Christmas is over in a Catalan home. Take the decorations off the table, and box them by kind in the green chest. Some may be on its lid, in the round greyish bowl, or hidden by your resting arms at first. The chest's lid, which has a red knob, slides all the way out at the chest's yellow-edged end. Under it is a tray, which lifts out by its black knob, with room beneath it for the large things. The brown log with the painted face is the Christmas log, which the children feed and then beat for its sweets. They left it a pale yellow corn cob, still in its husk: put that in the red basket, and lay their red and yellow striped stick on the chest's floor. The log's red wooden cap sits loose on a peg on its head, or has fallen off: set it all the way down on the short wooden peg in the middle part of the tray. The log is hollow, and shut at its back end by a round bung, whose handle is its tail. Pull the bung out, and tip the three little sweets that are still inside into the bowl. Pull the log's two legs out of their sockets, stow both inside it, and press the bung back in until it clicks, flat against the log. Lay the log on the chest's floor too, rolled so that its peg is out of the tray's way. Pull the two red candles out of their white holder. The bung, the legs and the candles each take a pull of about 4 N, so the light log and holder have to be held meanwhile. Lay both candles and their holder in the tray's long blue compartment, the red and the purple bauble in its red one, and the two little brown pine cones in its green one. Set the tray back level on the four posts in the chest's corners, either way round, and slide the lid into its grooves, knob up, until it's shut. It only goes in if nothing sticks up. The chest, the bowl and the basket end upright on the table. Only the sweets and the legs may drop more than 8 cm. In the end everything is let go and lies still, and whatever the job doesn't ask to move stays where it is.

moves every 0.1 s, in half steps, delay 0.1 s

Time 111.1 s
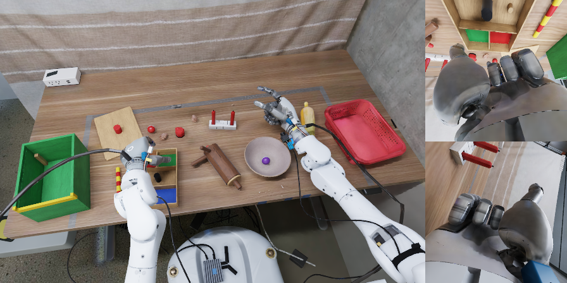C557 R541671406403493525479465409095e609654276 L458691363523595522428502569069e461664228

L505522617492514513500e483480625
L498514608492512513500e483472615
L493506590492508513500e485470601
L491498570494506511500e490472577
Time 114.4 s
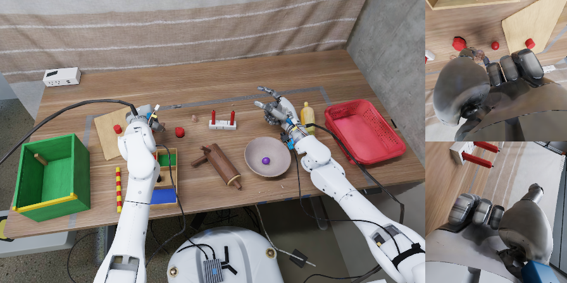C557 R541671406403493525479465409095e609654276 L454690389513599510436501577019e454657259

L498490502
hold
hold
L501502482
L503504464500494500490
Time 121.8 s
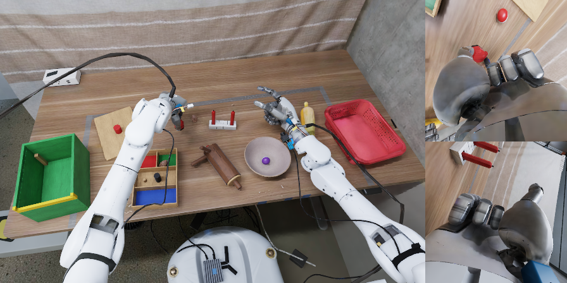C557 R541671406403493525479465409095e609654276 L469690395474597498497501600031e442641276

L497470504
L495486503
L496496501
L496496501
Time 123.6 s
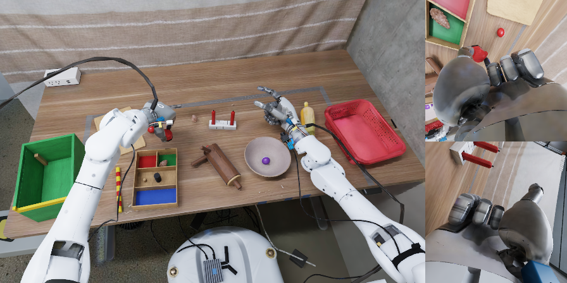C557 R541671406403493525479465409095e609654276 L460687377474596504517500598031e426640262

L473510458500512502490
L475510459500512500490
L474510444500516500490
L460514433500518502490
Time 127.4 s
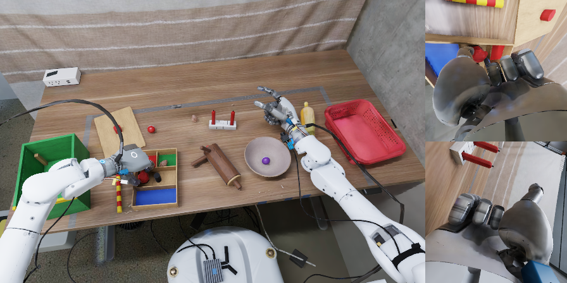C557 R541671406403493525479465409095e609654276 L441702345476596513549501587034e411631238

hold
hold
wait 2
L500456500
L500414500
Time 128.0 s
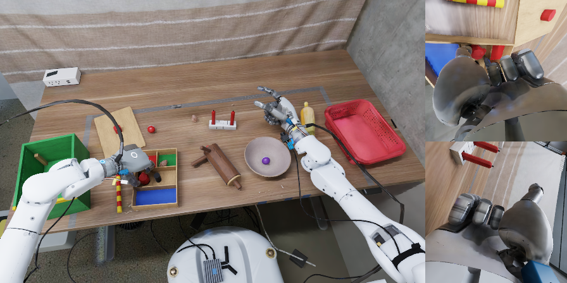C557 R541671406403493525479465409095e609654276 L442701345476596512549501587038e411630238

L495390505502500500532
L493390503502500502532
L493432503502500502516
L493474505
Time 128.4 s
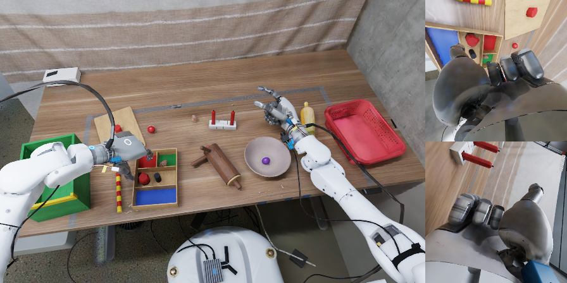C557 R541671406403493525479465409095e609654276 L442682345477597512549501587068e407625237

hold
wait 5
L497500514502496498500e504506503
L492500545506482491500e512520514
L486502587508466481500e523538529
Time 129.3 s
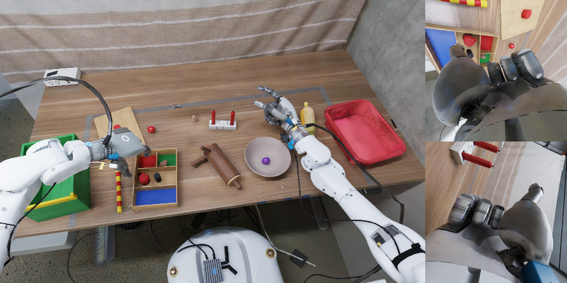C557 R541671406403493525479465409095e609654276 L441681347477596513546499589069e408625238

L480510616507454473500e536552547
L479518634506446469500e549558564
L486526640502442466500e559556574
L501536635499444463500e568550584
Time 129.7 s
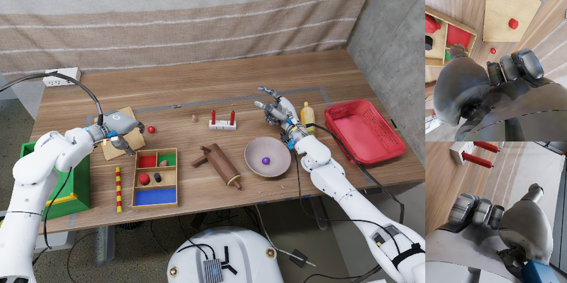C557 R541671406403493525479465409095e609654276 L436683371491599512512489599069e415634247

L518544621494448464500e573540587
L534546604489456470500e574526583
L544540581488466475500e566514573
L544528561491474482500e553506557
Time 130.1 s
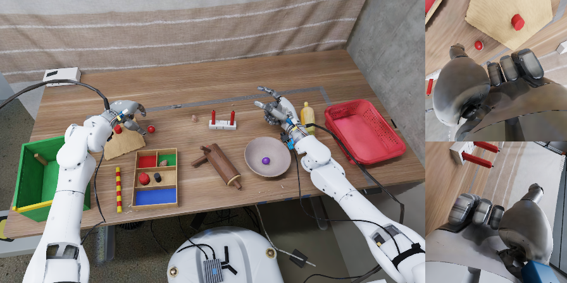C557 R541671406403493525479465409095e609654276 L439692393510599507475495597069e428641263

L530516536496486489500e535502533
L517508515499496496500e515502515
L505502505
hold
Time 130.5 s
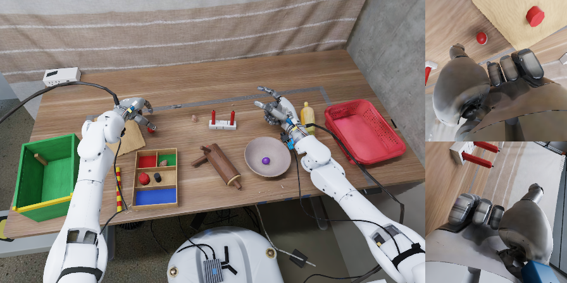C557 R541671406403493525479465409095e609654276 L443695399516599505466501594069e435642269

hold
hold
L496516499500500500483
L490536498500500500483
L487558493498500500494
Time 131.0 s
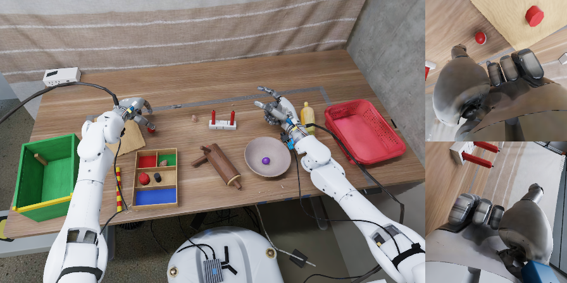C557 R541671406403493525479465409095e609654276 L442697400516598506466500594058e435642270

L487570492
L495556495
L501538496
L504514501500500500460
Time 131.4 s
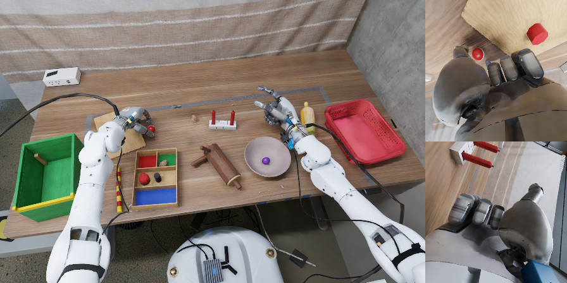C557 R541671406403493525479465409095e609654276 L440708399516599505466501594054e436642271

L502506500500500500460
L502502500500500500473
L502502498500500500476
L504502499500500500476
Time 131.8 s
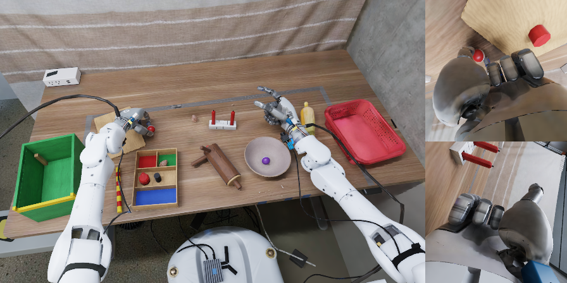C557 R541671406403493525479465409095e609654276 L440709399516599505465501594028e436642271

L502502498500500500476
L502494498
L502488498
L498462500
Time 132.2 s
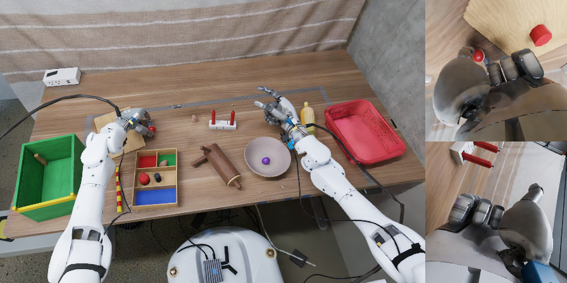C557 R541671406403493525479465409095e609654276 L441708399516599505466501594028e436642271

L494440501
L493416505
L495406503
L495420503
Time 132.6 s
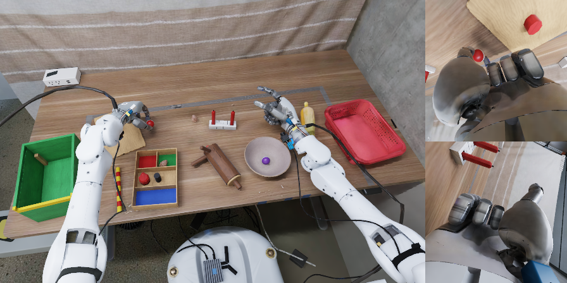C557 R541671406403493525479465409095e609654276 L441697398516599504466502594028e434642269

L495440503
L496470499
L496486501
L496498499
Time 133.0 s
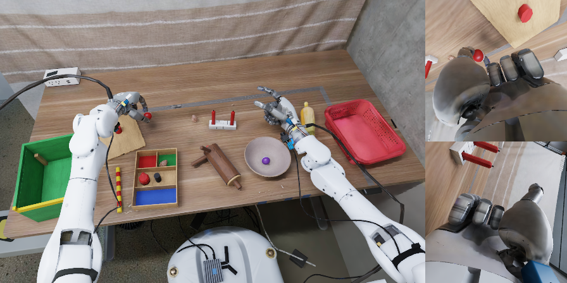C557 R541671406403493525479465409095e609654276 L441687399516599505466501594028e433641268

L496500499
hold
hold
hold
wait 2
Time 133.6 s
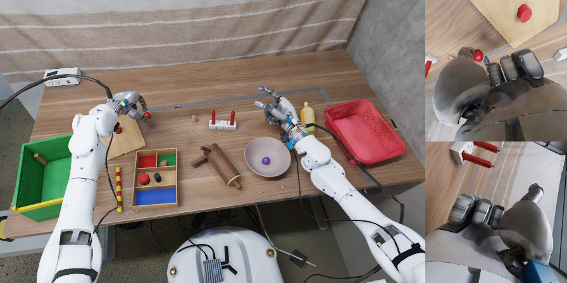C557 R541671406403493525479465409095e609654276 L441687399516599505466501594028e432641268

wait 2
L503500486497506504490
L503500472495512505490
L507500450492522511490
L510500435489528514490
L508500459494518511490
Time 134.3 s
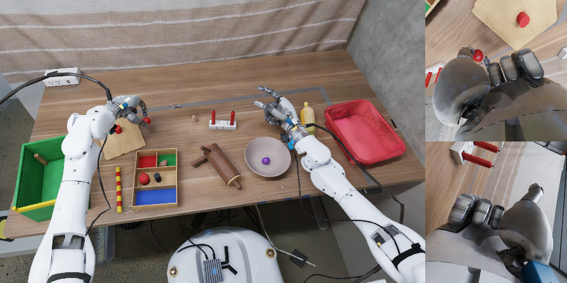C557 R541671406403493525479465409095e609654276 L441687391512599499476504597028e429640266

L508500457494518511490
L514502437489526514490
L508502457492518509490
L508502457494518509490
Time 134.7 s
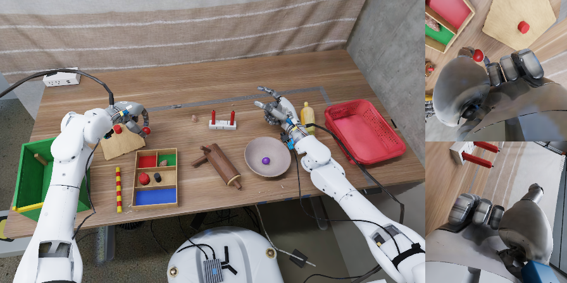C557 R541671406403493525479465409095e609654276 L442687381503600492489508599028e424639262

L512506437489526514490
L508504455492518511490
L510508455492518511490
L511512439489526514490
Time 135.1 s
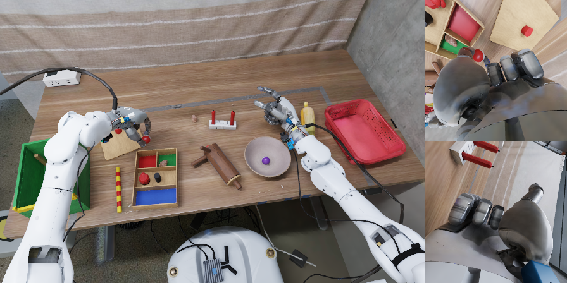C557 R541671406403493525479465409095e609654276 L443687372495599487501513599028e421637259

L508510455492520511490
L507526463495516507490
L508544457494518509490
L509558465495512507490
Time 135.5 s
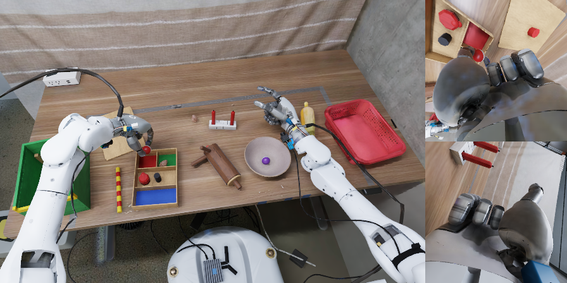C557 R541671406403493525479465409095e609654276 L444691363485597483513519597028e419636257

L507560485498506502490
L505544495
L507528495
L506512499498500500517
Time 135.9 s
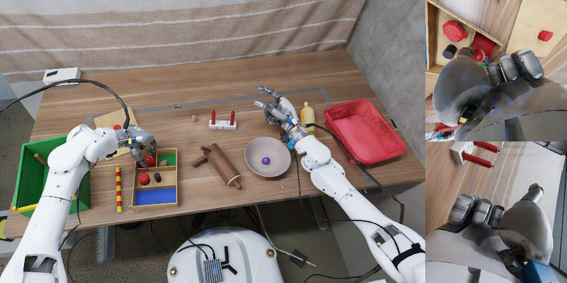C557 R541671406403493525479465409095e609654276 L444700360483597482516521597028e420637255

L506506499498500500517
L504502501500502500514
L504500501
L504500501
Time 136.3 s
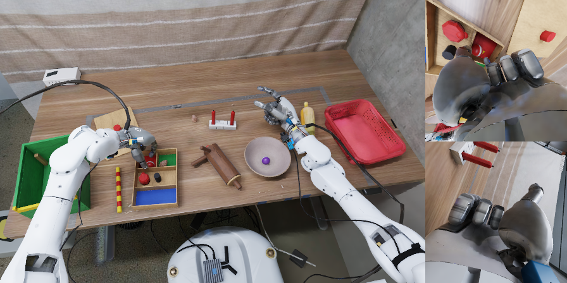C557 R541671406403493525479465409095e609654276 L445701360483597482516521596038e420637255

hold
hold
L502460500
L502420500
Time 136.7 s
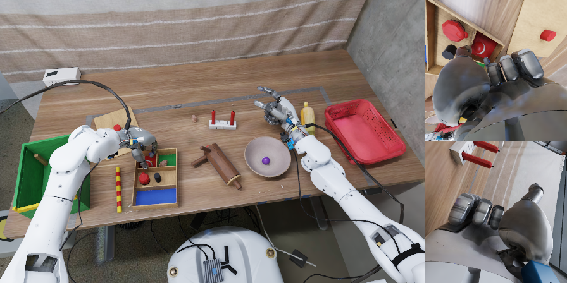C557 R541671406403493525479465409095e609654276 L445700359483597481517522596038e420637256

L497394507502498500532
L495392507504498501532
L495434505504500501516
L495474505
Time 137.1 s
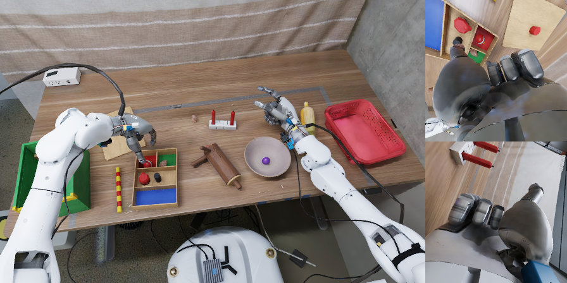C557 R541671406403493525479465409095e609654276 L446683359483597481517521596068e417634256

hold
hold
hold
hold
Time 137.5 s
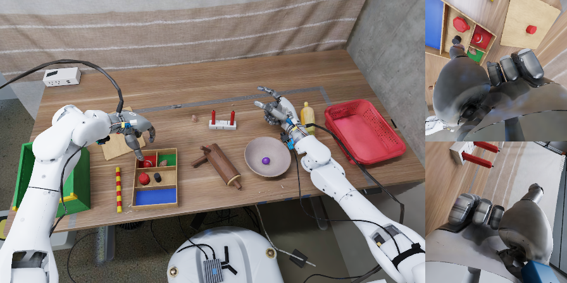C557 R541671406403493525479465409095e609654276 L445681360483597482517521596069e417633256

hold
hold
hold
hold
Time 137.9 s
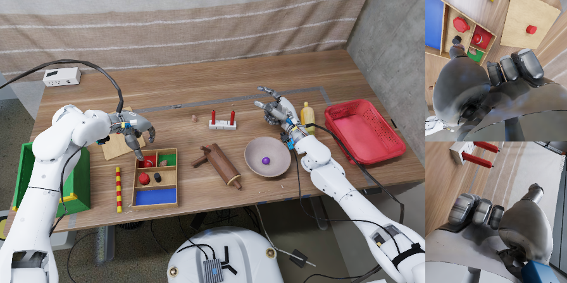C557 R541671406403493525479465409095e609654276 L445681360483597482517521596069e417633257

hold
hold
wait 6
L510504514501496496500e507504507
L535516553505484485500e526518525
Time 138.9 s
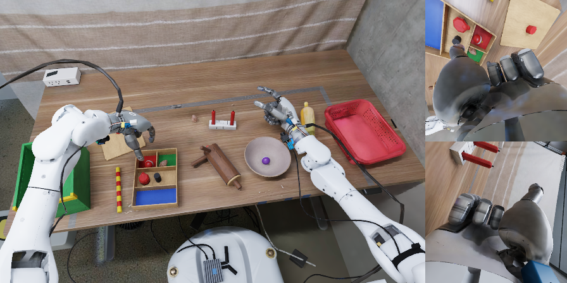C557 R541671406403493525479465409095e609654276 L445681360483597482516521596069e418634258

L572534605509470471500e554534549
L604550639511460465500e581540570
L621556657513456466500e601536582
L632554655513456472500e614524584
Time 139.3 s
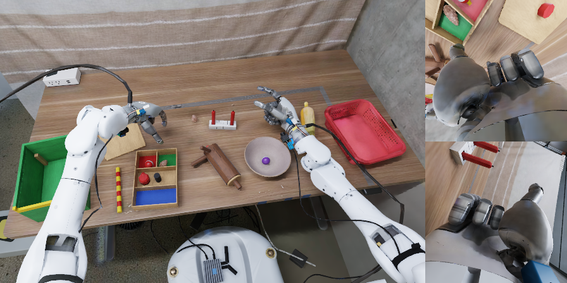C557 R541671406403493525479465409095e609654276 L459688383506599489496512599069e429639267

L629546638513460482500e619512579
L618532611513468494500e611500568
L595516579512476500500e590492551
L561506544508486501500e557492531
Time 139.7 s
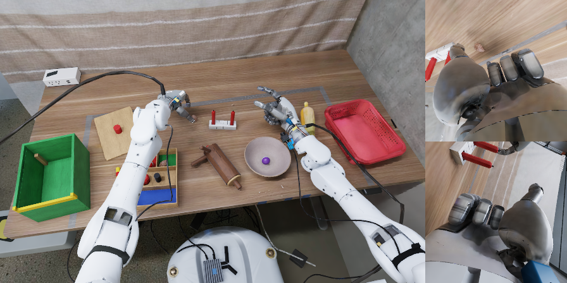C557 R541671406403493525479465409095e609654276 L481695409517598503470503595069e450641280

L525502517e526496513
L505502505
hold
L504498501
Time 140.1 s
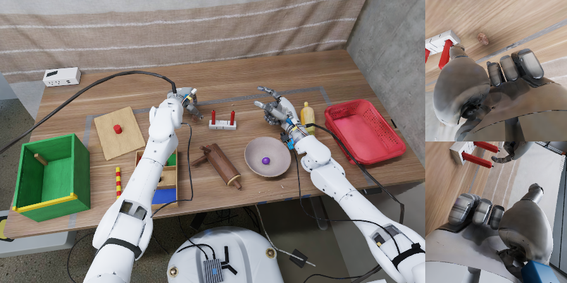C557 R541671406403493525479465409095e609654276 L486696413516599505466501594069e456641284

L504498501
L504498501
hold
hold
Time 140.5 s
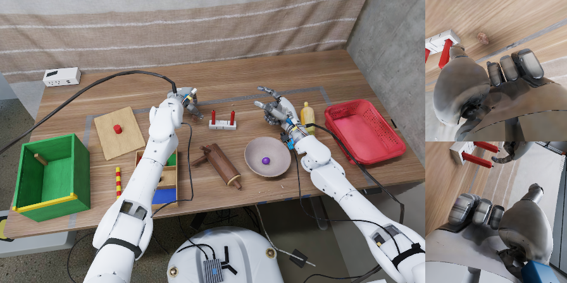C557 R541671406403493525479465409095e609654276 L486696413516599506466500594069e456641284

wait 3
L498504502500502500485
L496510501500504500485
L488522500500508500495
L480528500500510500500
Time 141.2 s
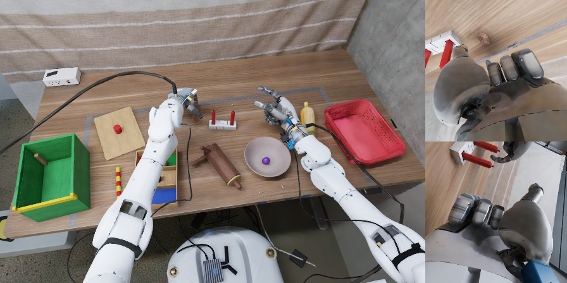C557 R541671406403493525479465409095e609654276 L487697413517598506468500595056e456640284

L473534501498510502500
L477534502498510502500
L484536501500508502500
L488540500
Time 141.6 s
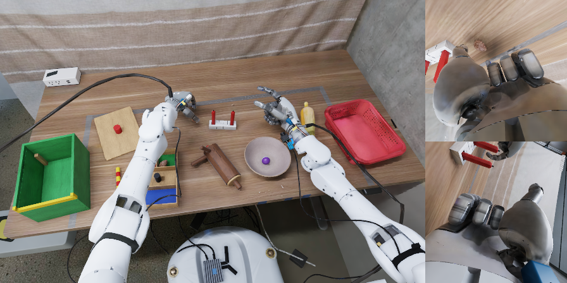C557 R541671406403493525479465409095e609654276 L483703414517598504475500597056e455637286

L496534497
L500524498
L500512498498502500460
L500504498498502500460
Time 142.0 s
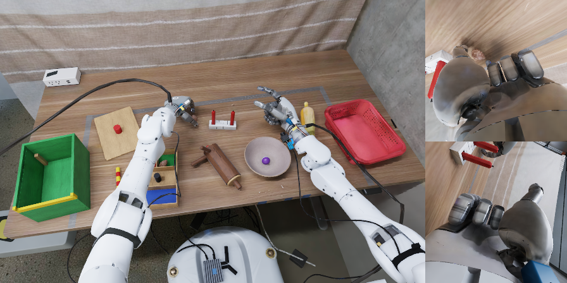C557 R541671406403493525479465409095e609654276 L482709413517598504476500597045e456636288

L502500500500500500470
L502500500500500500470
L502502500500500500470
L500492500
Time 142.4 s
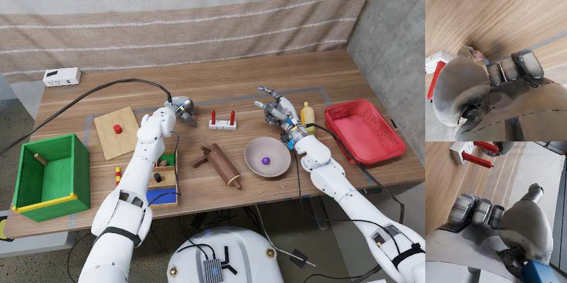C557 R541671406403493525479465409095e609654276 L482709413517598504476501597033e456635289

L500480500
L498448500
L496422499
L497420504
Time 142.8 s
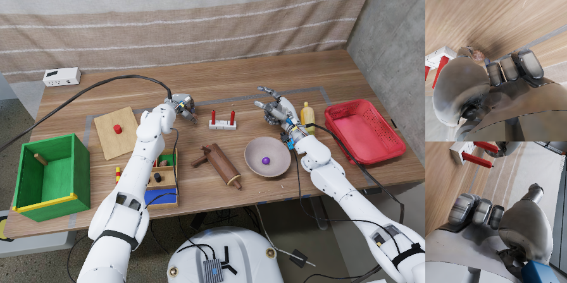C557 R541671406403493525479465409095e609654276 L483703413517599503476501597033e454636287

L497432504
L496466501
L496488501
L496502499
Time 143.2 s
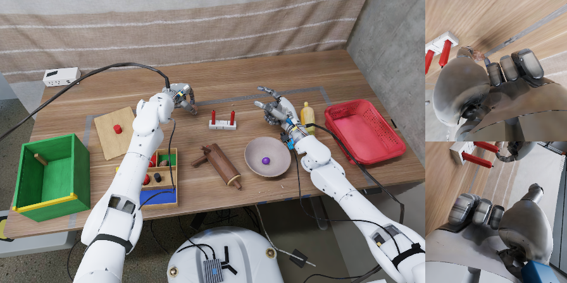C557 R541671406403493525479465409095e609654276 L483692413517598504476500597033e451637285

L494502499
L494502499
L494502499
L496500501
hold
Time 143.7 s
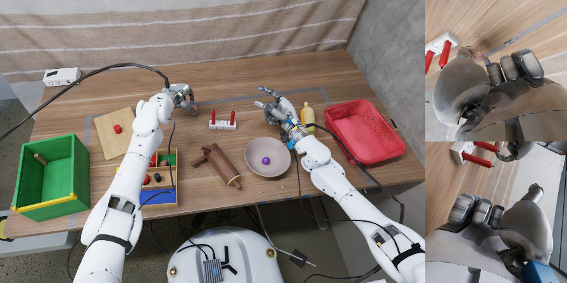C557 R541671406403493525479465409095e609654276 L482693413517598504476500597033e451637285

hold
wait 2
L493498482500504500490
L487498463500508500490
L478502443500512502490
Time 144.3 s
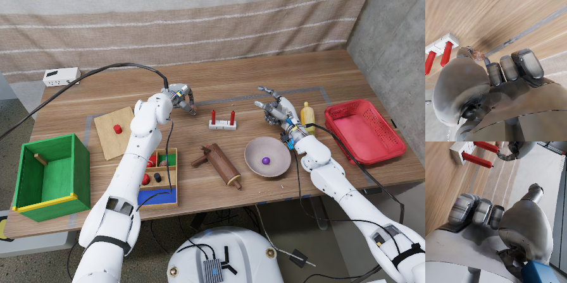C557 R541671406403493525479465409095e609654276 L481692411517598503478501597033e449638283

L476502432500516502490
L476502432500516502490
L476502432500514502490
L476500430500514502490
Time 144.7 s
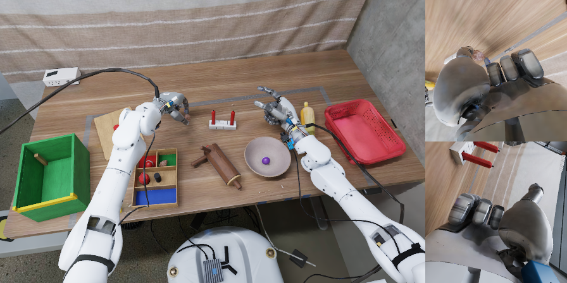C557 R541671406403493525479465409095e609654276 L477692399516599501488501599033e440642274

L476500430500514502490
L474502432502516502490
L474502430502516502490
L472502432500514502490
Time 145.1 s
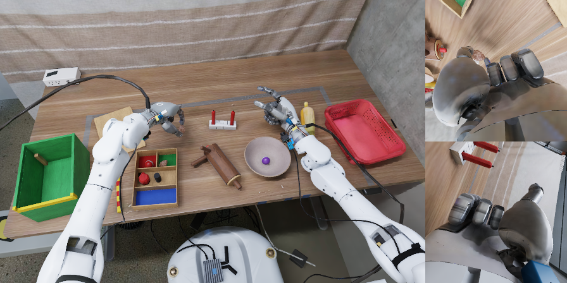C557 R541671406403493525479465409095e609654276 L472691385515599500499500600033e432643264

L474500432500514502490
L472502430500516502490
L474502430500514502490
L474514434500514502490
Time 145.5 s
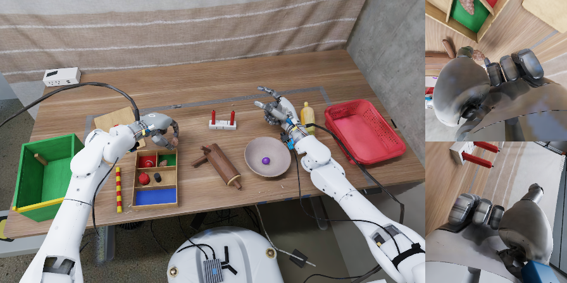C557 R541671406403493525479465409095e609654276 L467691372514599498509500600033e424642254

L478526435500514500490
L483524458500508500490
L492536480
L497546493
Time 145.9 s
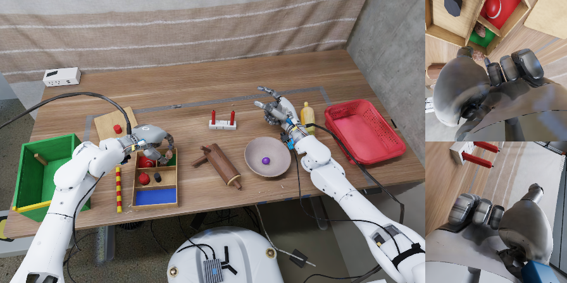C557 R541671406403493525479465409095e609654276 L463694362514599498516500599033e420641248

L501544492
L505530493
L507514497498502500516
L505508497498502500516
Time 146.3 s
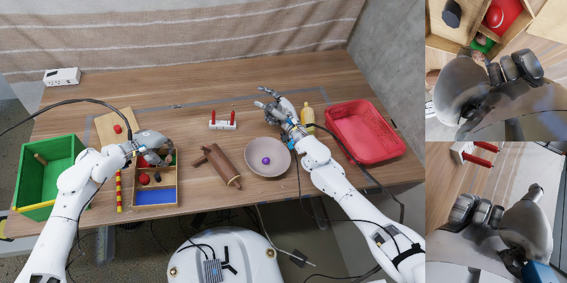C557 R541671406403493525479465409095e609654276 L462701362513599498516500599033e421642247

L504502499500502500515
L504502499
L504502499
L504502499
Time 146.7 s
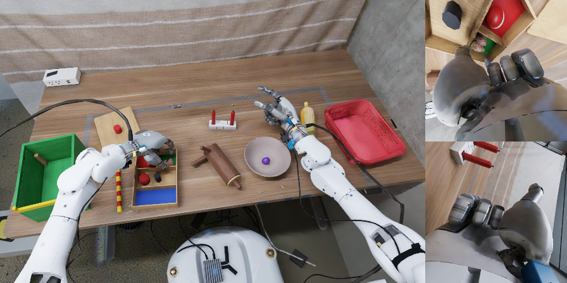C557 R541671406403493525479465409095e609654276 L462701361513599497517501599043e421642248

hold
L502460500
L502418500
L495394505502500500527
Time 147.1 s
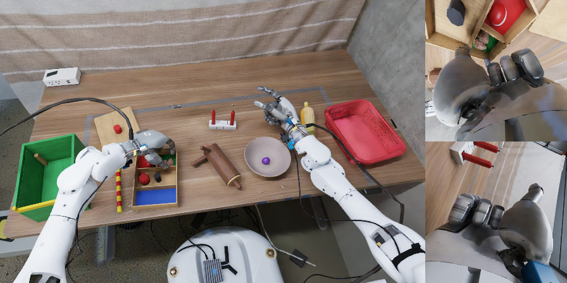C557 R541671406403493525479465409095e609654276 L464697361514599496518502598043e421641247

L495392505502500502527
L495434505504498503513
L495472505
hold
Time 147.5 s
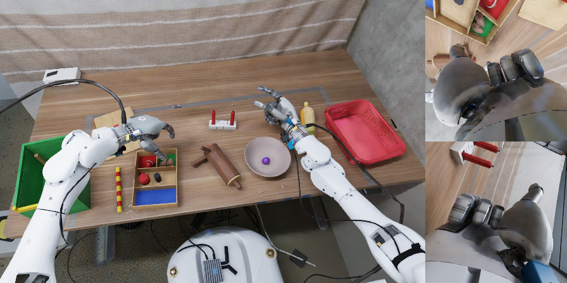C557 R541671406403493525479465409095e609654276 L463681362513599497517500598069e418638247

hold
hold
hold
hold
hold
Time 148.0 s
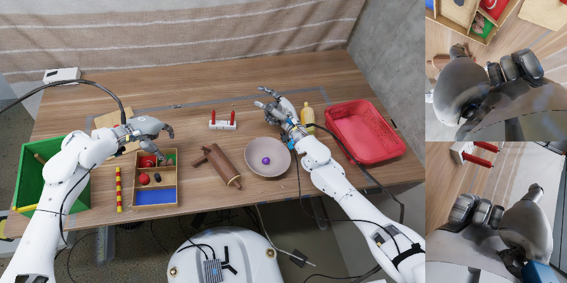C557 R541671406403493525479465409095e609654276 L463681361513599498517500599069e417638247

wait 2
L500452500
L500404500
L499422508
L499468508
hold
